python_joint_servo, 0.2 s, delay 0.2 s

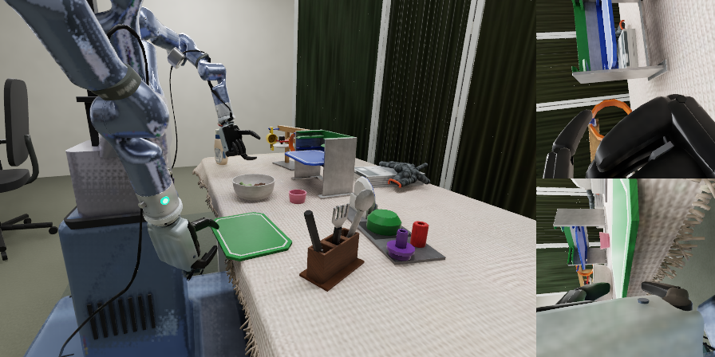R joints -7 -74 17 -114 21 17 18, 145 -238 3, 81 55 -18, -15 -10 -98, 35, tips -11 69 132, -10 126 138, -16 85 83, -34 84 78, -53 89 76. L joints -33 -69 -42 -114 -66 46 -12, 342 197 107, 90 -40 -19, -16 11 -98, 63, tips 20 54 129, 23 135 137, 23 85 77, 39 86 69, 57 92 62. Camera 102 -782 286, 27 92 -28, 96 -28 0
right.servo_j([-0.118, -1.289, 0.298, -1.982, 0.361, 0.293, 0.307])
right.gripper.move(0.035)
right.move_thumb(-0.011, 0.069, 0.132)
right.move_index(-0.010, 0.126, 0.138)
right.move_middle(-0.016, 0.085, 0.083)
right.move_ring(-0.034, 0.084, 0.078)
right.move_little(-0.053, 0.089, 0.076)
left.servo_j([-0.574, -1.200, -0.724, -1.984, -1.158, 0.799, -0.202])
left.gripper.move(0.063)
left.move_thumb(0.020, 0.054, 0.129)
left.move_index(0.023, 0.135, 0.137)
left.move_middle(0.023, 0.085, 0.077)
left.move_ring(0.039, 0.086, 0.069)
left.move_little(0.057, 0.092, 0.062)

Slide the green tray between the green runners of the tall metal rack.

right.servo_j([-0.065, -1.296, 0.307, -1.977, 0.397, 0.308, 0.328])
right.gripper.move(0.033)
left.gripper.move(0.069)
left.move_thumb(0.020, 0.055, 0.129)
